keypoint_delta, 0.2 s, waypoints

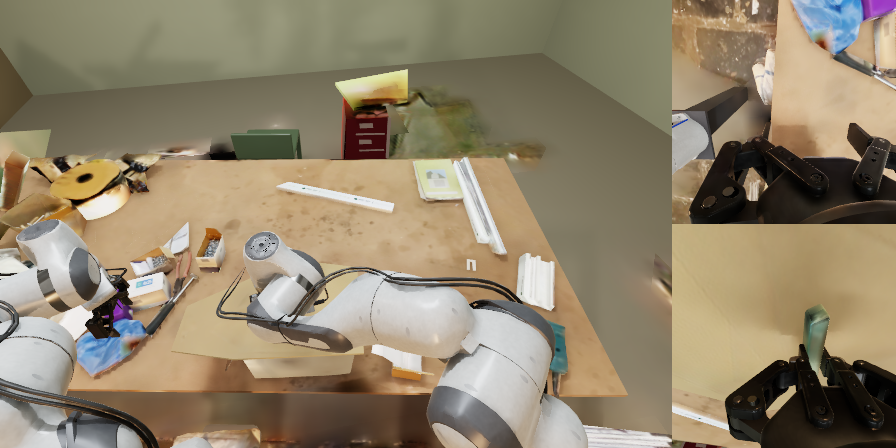R -178 846 499, -7 98 19, -96 -1 -29, 18. L -569 803 434, 0 100 -1, -7 1 100, 88. Camera 1121, -1 72 69, 100 2 0

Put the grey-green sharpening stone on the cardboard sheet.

R503497497486499495521500506 L500500500500500500499500500
